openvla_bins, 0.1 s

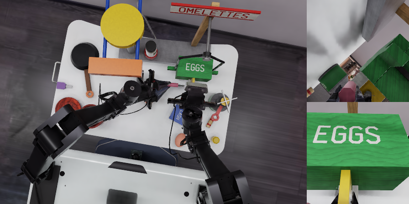R 143 -59 900, 9 -83 55, 99 10 -2, 8. L 54 -65 935, 86 -30 42, 6 -75 -66, 15. Camera 999, 0 -5 -100

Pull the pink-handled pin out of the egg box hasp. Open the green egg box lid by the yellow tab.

128 128 128 128 128 126 14 127 127 128 128 128 128 0
